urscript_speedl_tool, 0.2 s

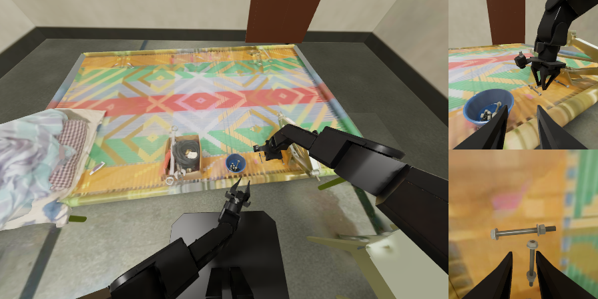R 249 683 336, -10 100 -1, -5 1 100, 27. L 103 598 178, 42 0 91, 91 0 -42, 34. Base. Camera 699, 2 87 49, 100 -3 0

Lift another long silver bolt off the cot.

speedl(in_tool([-0.022, 0.000, 0.011, 0.00, -0.02, 0.03]), a=5) # right
rq_move(185) # right
speedl(in_tool([0.000, 0.000, 0.000, 0.00, 0.00, 0.00]), a=5) # left
rq_move(165) # left
set_base([0.000, 0.000, 0.00])
